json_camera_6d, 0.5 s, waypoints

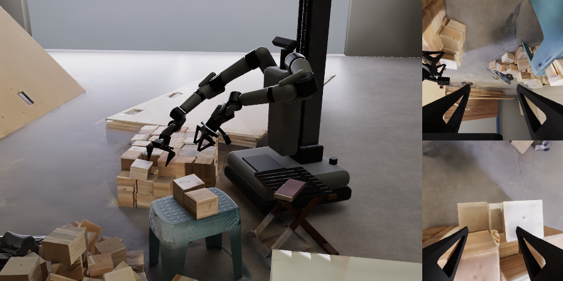R -261 103 2086, -29 96 -1, -94 -29 16, 90. L -55 19 1815, -59 79 16, 21 34 -92, 89. Camera 1050, 0 -94 -34
{"right": {"position": [-0.261, 0.103, 2.086], "rotation": [-0.146, -0.058, -0.988, -0.944, -0.289, 0.156], "gripper": 0.090}, "left": {"position": [-0.055, 0.019, 1.815], "rotation": [0.780, 0.506, 0.368, 0.211, 0.341, -0.916], "gripper": 0.089}}

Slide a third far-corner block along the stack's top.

{"right": {"position": [-0.300, 0.093, 2.091], "rotation": [-0.101, 0.014, -0.995, -0.960, -0.263, 0.094], "gripper": 0.090}, "left": {"position": [-0.056, 0.019, 1.815], "rotation": [0.780, 0.506, 0.368, 0.211, 0.341, -0.916], "gripper": 0.089}}
